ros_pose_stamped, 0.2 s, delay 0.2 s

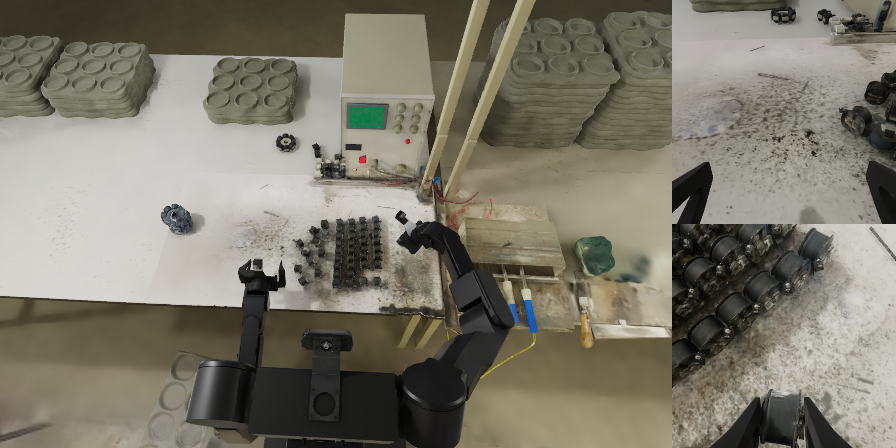R 570 -223 65, 33 44 -84, 78 -63 -2, 26. L 453 233 93, 95 1 -32, 0 -100 -2, 99. Camera -95 -35 1268, 51 3 -86, 3 -100 -1
right_pose: {position: {x: 0.5697, y: -0.2227, z: 0.0650}, orientation: {x: -0.865, y: -0.412, z: -0.255, w: 0.132}}
right_gripper: {position: 0.0261}
left_pose: {position: {x: 0.4531, y: 0.2330, z: 0.0927}, orientation: {x: -0.814, y: 0.007, z: -0.581, w: 0.009}}
left_gripper: {position: 0.0989}

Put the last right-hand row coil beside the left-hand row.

right_pose: {position: {x: 0.5741, y: -0.2281, z: 0.0790}, orientation: {x: -0.861, y: -0.412, z: -0.268, w: 0.130}}
right_gripper: {position: 0.0123}
